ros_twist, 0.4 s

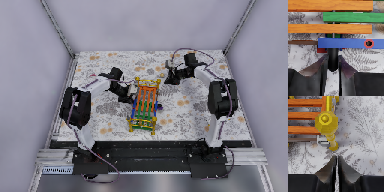R 410 -105 113, 9 87 -49, 99 -12 -2, 3. L 305 103 66, -10 -70 -71, -99 14 0, 15. Camera -180 10 949, 51 2 -86, 0 -100 -2

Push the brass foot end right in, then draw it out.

right_twist: {linear: {x: -0.047, y: -0.001, z: 0.013}, angular: {x: 0.20, y: 0.01, z: -0.60}}
right_gripper: {position: 0.004}
left_twist: {linear: {x: 0.000, y: 0.001, z: 0.000}, angular: {x: 0.00, y: 0.00, z: 0.00}}
left_gripper: {position: 0.000}
